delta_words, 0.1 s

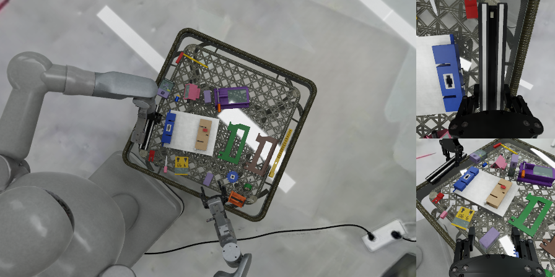R 11 1307 -49, -26 51 82, 95 -3 32, 56. L -227 1417 216, -7 98 -21, -96 -1 27, 36. Camera 1491, 0 99 10, 100 0 0

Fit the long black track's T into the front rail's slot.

R right 0 close 1 L right 20 up 24 near 23 tipnear 1 ccw 1 close 36
